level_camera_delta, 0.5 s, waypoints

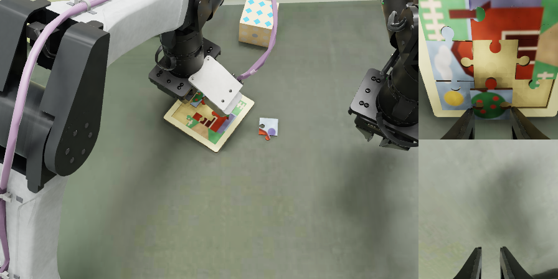R 205 593 262, -1 100 0, 87 0 -49, 14. L -58 693 394, -1 100 1, -57 0 -82, 28. Camera 718, -3 92 40, 100 3 0

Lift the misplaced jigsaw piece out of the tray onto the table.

R500500500500500500499 L500503498499500500496
